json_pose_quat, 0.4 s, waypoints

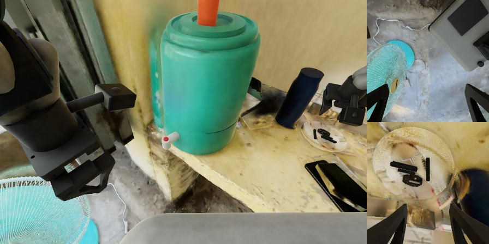R 490 -413 107, 14 -6 -99, 42 91 0, 49. L 217 215 250, 8 -1 -100, -70 -72 -5, 89. Base. Camera 64 59 500, 71 0 -71, 0 -100 0
{"right": {"position": [0.490, -0.413, 0.107], "rotation": [0.074, 0.213, 0.974, -0.016], "gripper": 0.049}, "left": {"position": [0.217, 0.215, 0.250], "rotation": [0.010, -0.926, 0.376, -0.037], "gripper": 0.089}, "base": [0.000, 0.000, 0.000]}

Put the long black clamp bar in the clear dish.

{"done": true}
